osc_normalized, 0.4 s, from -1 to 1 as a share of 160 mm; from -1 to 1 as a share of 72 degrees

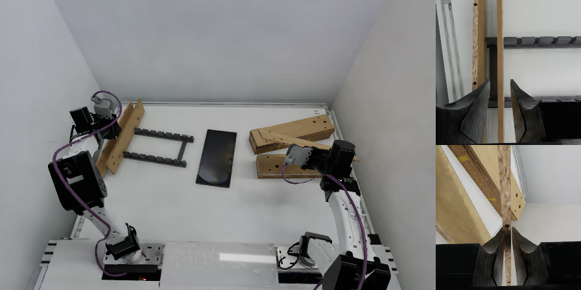R 328 -332 228, 85 24 -46, 52 -25 82, 8. L 468 445 161, 85 -13 -51, -16 -99 -1, 25. Camera -178 -6 972, 57 2 -82, 2 -100 -1

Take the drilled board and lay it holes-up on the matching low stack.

[0.004, -0.067, -0.258, -0.095, -0.005, 0.029, 1.00, -0.002, 0.000, 0.001, 0.000, 0.000, 0.000, 0.49]
